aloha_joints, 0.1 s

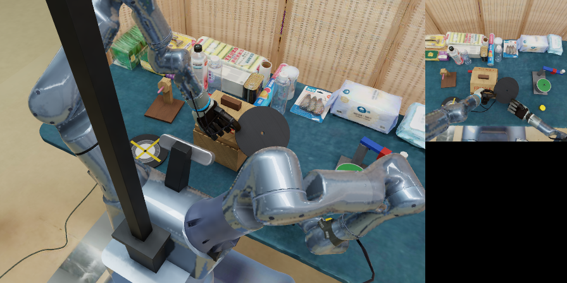R joints 40 -85 -13 -94 -89 58 140, 321 -107 167, 67 47 58, 47 34 -81, 5, tips -14 100 106, -34 108 136, -40 79 99, -55 78 85, -68 79 71. L joints -134 -66 28 -114 -35 4 -64, 336 -22 211, 16 -94 -30, 48 34 -81, 5, tips -8 100 108, 11 108 142, 17 79 86, 33 80 75, 51 81 70. Camera -310 -278 963, 58 31 -76, 47 -88 0
[-2.338, -1.147, 0.481, -1.981, -0.617, 0.072, -1.115, 0.05, -0.008, 0.100, 0.108, 0.011, 0.108, 0.142, 0.017, 0.079, 0.086, 0.033, 0.080, 0.075, 0.051, 0.081, 0.070, 0.697, -1.487, -0.231, -1.632, -1.547, 1.006, 2.435, 0.05, -0.014, 0.100, 0.106, -0.034, 0.108, 0.136, -0.040, 0.079, 0.099, -0.055, 0.078, 0.085, -0.068, 0.079, 0.071]

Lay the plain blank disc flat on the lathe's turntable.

[-2.338, -1.147, 0.481, -1.982, -0.617, 0.074, -1.115, 0.24, -0.008, 0.100, 0.109, 0.011, 0.109, 0.142, 0.017, 0.079, 0.086, 0.033, 0.080, 0.075, 0.051, 0.081, 0.070, 0.698, -1.487, -0.231, -1.633, -1.545, 1.005, 2.435, 0.00, -0.014, 0.100, 0.106, -0.034, 0.109, 0.136, -0.040, 0.079, 0.098, -0.055, 0.078, 0.085, -0.068, 0.079, 0.071]
